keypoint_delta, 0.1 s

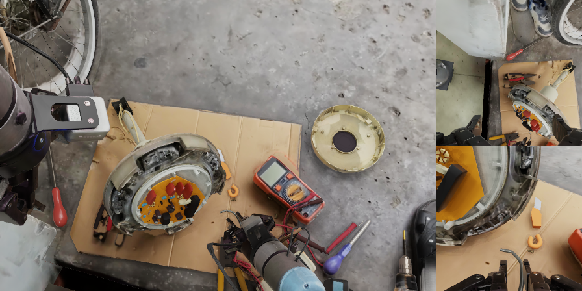R 43 976 213, -36 72 59, 85 0 52, 22. L -221 502 174, -7 100 5, 23 -4 97, 88. Camera 1035, 0 92 39, 100 0 0

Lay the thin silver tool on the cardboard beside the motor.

R497502503518500511481500488 L500500500499500496501500504
